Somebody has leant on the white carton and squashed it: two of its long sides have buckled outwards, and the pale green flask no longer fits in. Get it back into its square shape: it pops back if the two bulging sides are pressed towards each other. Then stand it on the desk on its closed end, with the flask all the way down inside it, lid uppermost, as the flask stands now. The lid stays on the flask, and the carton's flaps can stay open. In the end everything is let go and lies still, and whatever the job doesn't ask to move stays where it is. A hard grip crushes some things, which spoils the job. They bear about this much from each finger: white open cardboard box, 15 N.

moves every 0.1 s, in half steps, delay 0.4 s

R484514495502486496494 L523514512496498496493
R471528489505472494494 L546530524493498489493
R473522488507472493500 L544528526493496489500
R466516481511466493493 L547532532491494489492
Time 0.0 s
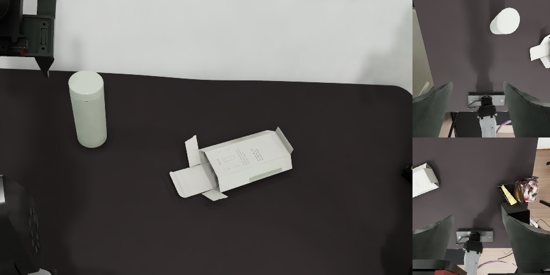C552 R625594367494587548600502510087 L450597347497590544599497511087

R459518482513460493493 L555532537493492487493
R465516483508464495500 L548526530495494490500
R461520485508462495493 L550530530493492487493
R457524486511458493493 L555532535493492487493
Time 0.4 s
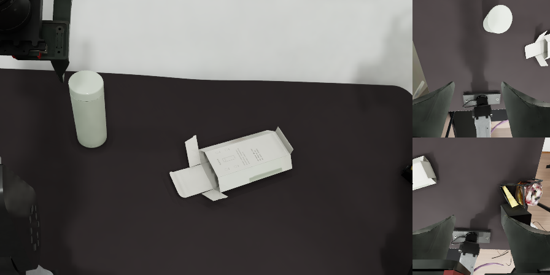C552 R622599366492587548598498520079 L457601350502592540599493511077

R461518485510464495500 L548528530493492489495
R461518483510462495493 L554534531491492487492
R457522484512458495493 L559534533491492485493
R461518485508464497500 L552528529495494488500
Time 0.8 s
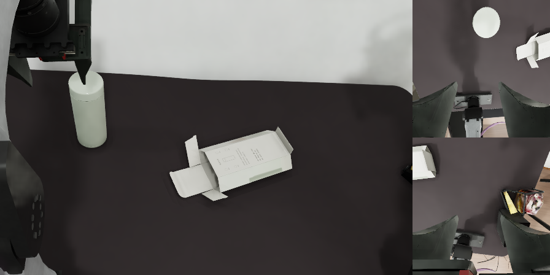C552 R616604364487587548593493537069 L465606355506593536598488513067

R459520482508462497493 L558532529493494485492
R455524484510458495493 L563532534491494483492
R461518485508462497500 L556526529493496485500
R461520485508460497493 L561530532491494483493
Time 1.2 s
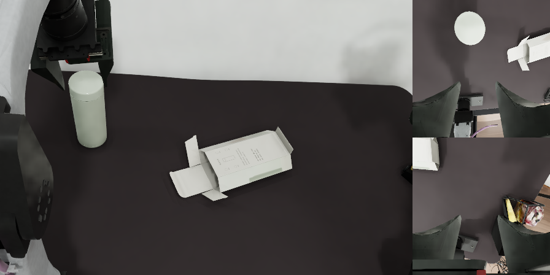C552 R611609362482586548584488553062 L473612359510595530597484516060

R457524486510458495493 L567528538493494483493
R461520483508464497500 L557520531495496486500
R459522482508462497493 L561522535495496484492
R455524484510458497494 L567518542498494482493
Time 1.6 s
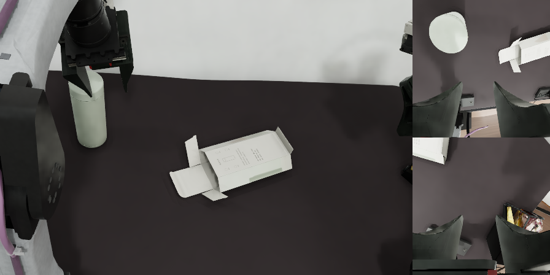C552 R606613360477585547573484566053 L480618363515596525596480519050

R461520485508464497500 L559510537499496484500
R461522483508462497493 L565514540497496484493
R457524484510458497493 L570514546500494482493
R463520483508464497500 L561506541501496484495
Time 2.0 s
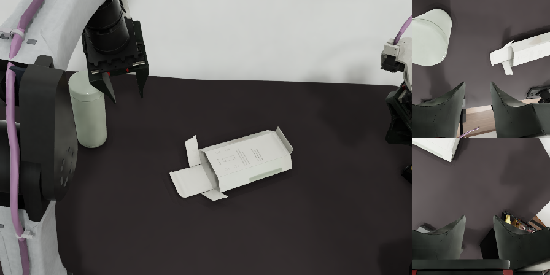C552 R601619358471585544559479578044 L488624367520596520594476523039

R461522483508462497493 L565512538498496482492
R457524482510458497493 L570514544498494482493
R463520483508464497500 L563508540499496484500
R461522483506462497493 L567514538498496482492
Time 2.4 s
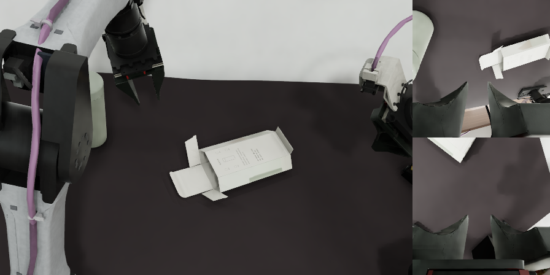C552 R596624356467585541542475587037 L497630371525596515592472526033

R455526482508458497493 L573516543496494480492
R463522483506464497500 L563508540500496482500
R462526481506462497493 L567514538496496482493
R457526482508458497493 L573516543496496482493
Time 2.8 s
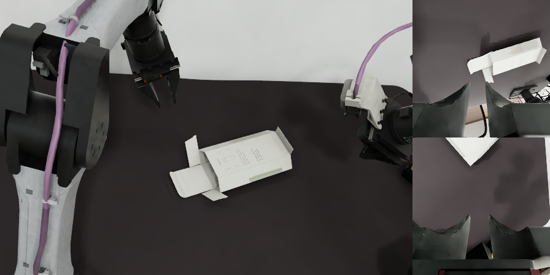C552 R591628354464585537526471592028 L505635375530595511590468529023

R463524483506464497500 L563510538499496484500
R462528481506462497493 L567518534496496482495
R455532482507458495493 L573520539496496482495
R463528483502464496500 L561512535497498484500
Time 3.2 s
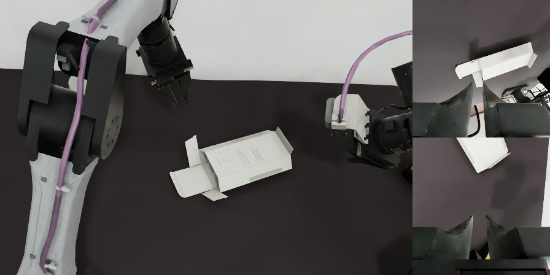C552 R585633352460586533508467594018 L513640381536593508587463533012

R462534481503460494500 L566522530495498484495
R456538480507456495500 L569526532498498482495
R448552475505452492489 L571536534499498484500
R448558473505454492489 L570548526499498488500
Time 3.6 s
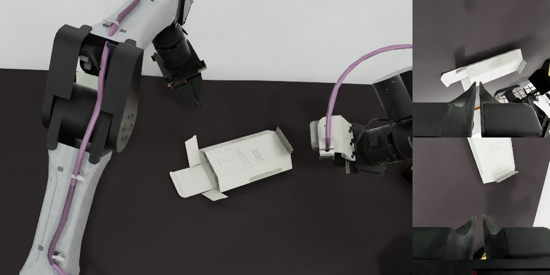C552 R580638349458586528489464593012 L521646385541591505584460537005

R448566475502468496500 L561546519499498492500
R452568476500480498500 L553538517501498492500
R460564476496492498500 L545528518503500494500
R477544482 L533514515503500494500
